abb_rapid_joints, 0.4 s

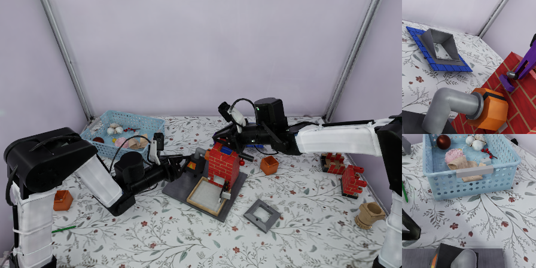R joints 36 107 71 11 -26 -11, 388 -28 192, 41 83 -39, 89 -45 -1, 19. L joints -38 115 35 76 12 -32, 351 85 127, 65 -76 -6, -63 -57 53, 49. Camera -184 17 678, 77 1 -64, 1 -100 -1
T_ROB_R: MoveAbsJ [35.7,107.4,70.7,10.9,-25.8,-10.8], vmax, fine, tool0;
T_ROB_R: g_MoveTo 19.4;
T_ROB_L: MoveAbsJ [-37.8,115.5,35.0,76.3,11.9,-31.8], vmax, fine, tool0;
T_ROB_L: g_MoveTo 49.2;

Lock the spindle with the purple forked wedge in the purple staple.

T_ROB_R: MoveAbsJ [35.6,107.2,70.7,11.4,-25.6,-10.7], vmax, fine, tool0;
T_ROB_R: g_MoveTo 17.7;
T_ROB_L: g_MoveTo 49.5;
